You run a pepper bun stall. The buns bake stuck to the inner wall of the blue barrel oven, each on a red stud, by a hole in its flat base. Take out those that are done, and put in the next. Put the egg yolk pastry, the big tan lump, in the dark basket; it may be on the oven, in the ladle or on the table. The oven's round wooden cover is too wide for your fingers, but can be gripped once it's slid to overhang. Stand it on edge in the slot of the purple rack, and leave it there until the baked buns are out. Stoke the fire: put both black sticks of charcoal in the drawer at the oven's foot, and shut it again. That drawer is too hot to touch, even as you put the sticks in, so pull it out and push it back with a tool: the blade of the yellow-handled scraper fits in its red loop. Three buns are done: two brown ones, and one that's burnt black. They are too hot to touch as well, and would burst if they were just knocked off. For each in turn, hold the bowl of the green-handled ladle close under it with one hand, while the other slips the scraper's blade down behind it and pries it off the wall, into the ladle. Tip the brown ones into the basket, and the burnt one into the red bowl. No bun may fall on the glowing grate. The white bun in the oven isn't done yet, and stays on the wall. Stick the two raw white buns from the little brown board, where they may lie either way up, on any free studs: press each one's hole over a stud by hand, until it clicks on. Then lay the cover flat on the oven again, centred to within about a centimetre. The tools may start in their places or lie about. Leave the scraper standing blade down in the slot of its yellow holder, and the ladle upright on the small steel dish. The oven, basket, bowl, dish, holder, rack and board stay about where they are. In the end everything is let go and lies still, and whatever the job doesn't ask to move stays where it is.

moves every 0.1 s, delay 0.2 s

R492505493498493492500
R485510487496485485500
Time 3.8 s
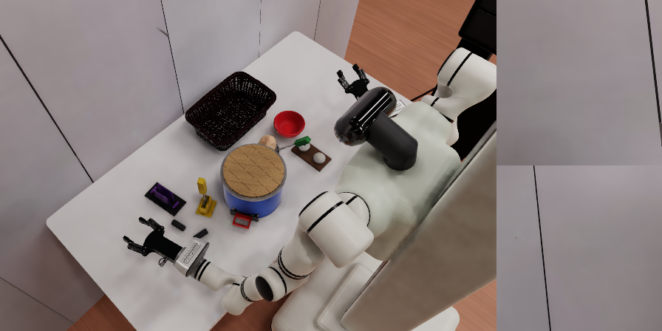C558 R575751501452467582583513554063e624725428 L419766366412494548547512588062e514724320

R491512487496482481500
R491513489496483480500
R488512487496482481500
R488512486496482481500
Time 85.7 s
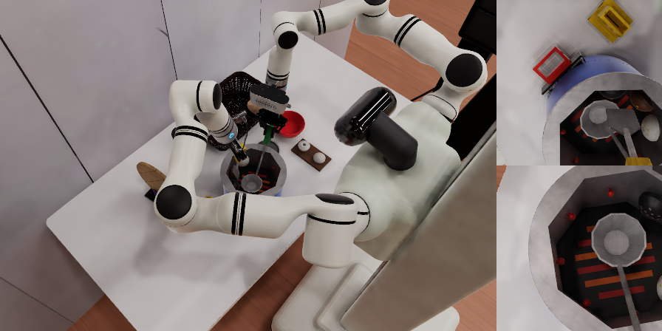C558 R511755435492598482410501543018e567661460 L492730403521595524453488587019e468661331

R487506498 L496516500
R488504498 L493512498
R489503497 L492509497
R494501497 L494504498
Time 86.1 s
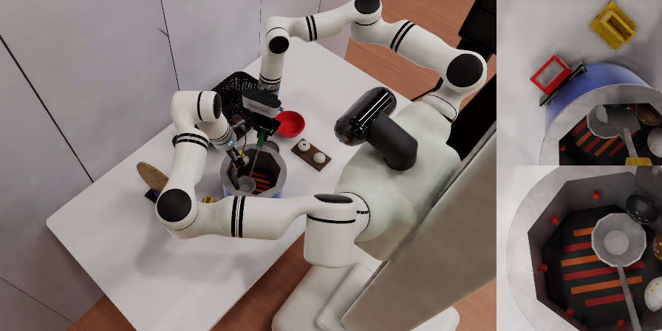C558 R505757436492598483410500543018e563664456 L490737402520595524453488588019e468664330

R499500497 L497502499
L498501499
L498501499
L498501499
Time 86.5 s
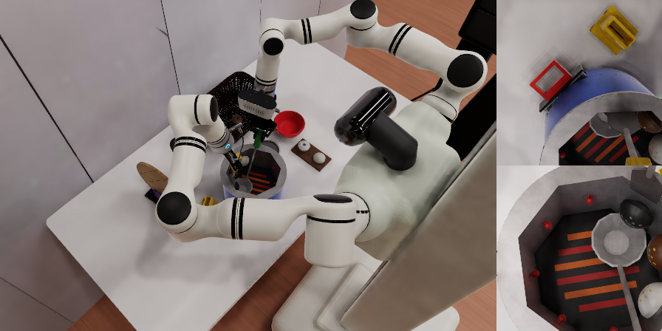C558 R504757435492598483409500543018e562665454 L489738402521595524453488587019e468666330

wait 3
L499505500
L499509501
L499510501
L499510501
L500506501
L500502500
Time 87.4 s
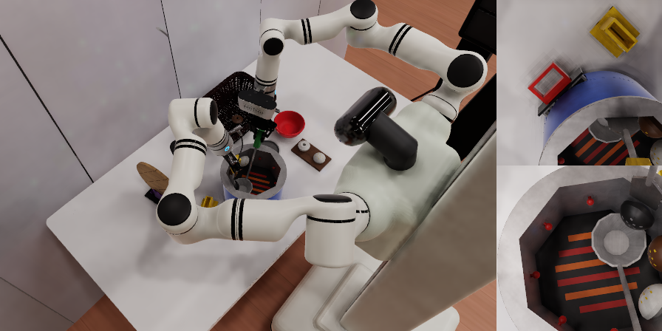C558 R504757435492598483409500543018e562665454 L489742402520595524453488587019e468667330

L504500502
L507500504501500499490
L510500505
L511499506501500498490
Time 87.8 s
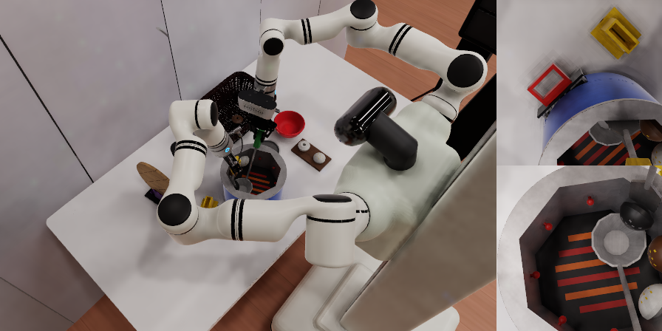C558 R504757435492598483409500543018e562665454 L489742403520595524453488587019e468668330

L508499504
L505499503
L503499502
L503499501
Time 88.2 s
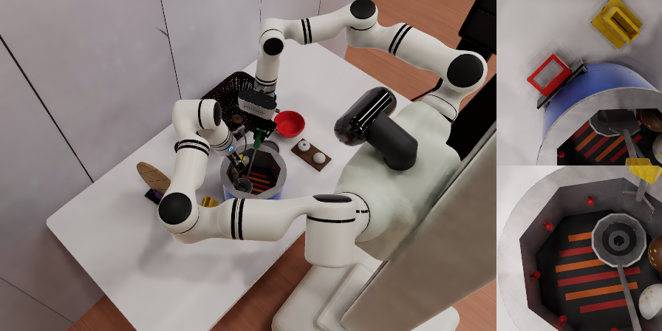C558 R504757435492598483409500543018e562665454 L491743404521595524452489587019e468668331

L502499501
L502499501
L502499501
hold
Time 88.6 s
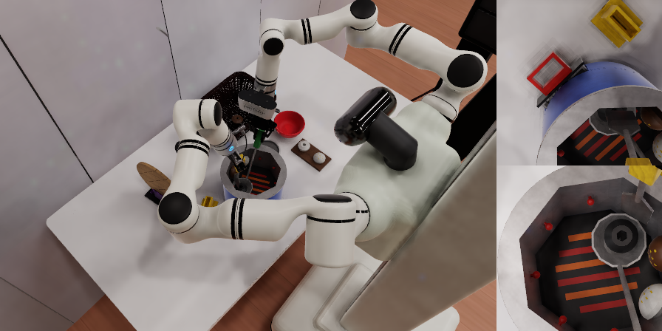C558 R504757435492598483409500543018e562665454 L492742404522595524452488587019e468668331

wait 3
L500488499
L500477497
R507498500 L498475497
R514496500 L498479496
R517495504 L498484497
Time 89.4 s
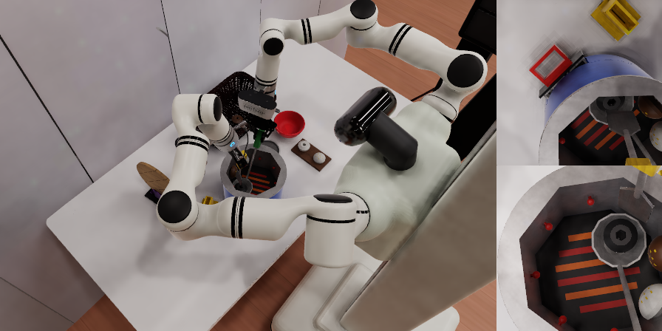C558 R505757434492598482409500542018e563664455 L493736404523594525452489587019e468665331

R516494506 L498489498
R509487510 L498495498
R502481514 L498498499
R496471510 L498499499
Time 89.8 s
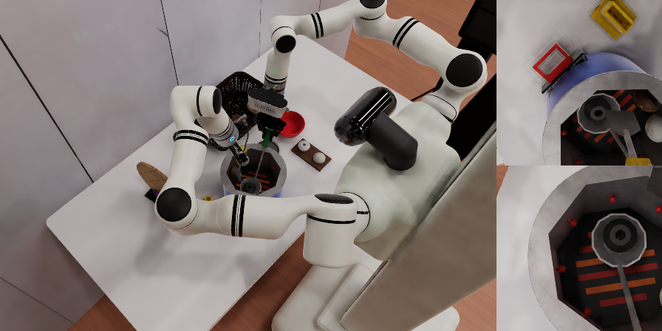C558 R511754435493598482409501542018e567660459 L493731403522594525453488587019e468662331

R494464505
R496459503
R501457505
R514470520501499506490
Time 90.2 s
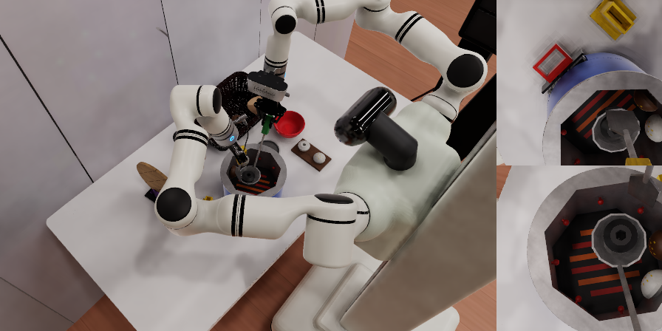C558 R510740438492598482409500542018e570654461 L493731403522594525453488587019e468662331

R525484536502498511490
R533496549503499511490
R530499551504499513490
R532503549504499513490
